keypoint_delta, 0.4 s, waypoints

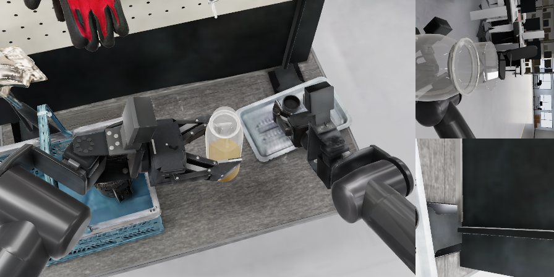R 184 891 514, -23 47 85, 97 0 26, 62. L 30 631 292, 94 24 22, 22 2 -97, 54. Camera 921, 0 90 43, 100 0 0

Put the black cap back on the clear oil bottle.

R502499501495501499504501501 L500500500491499540509501460
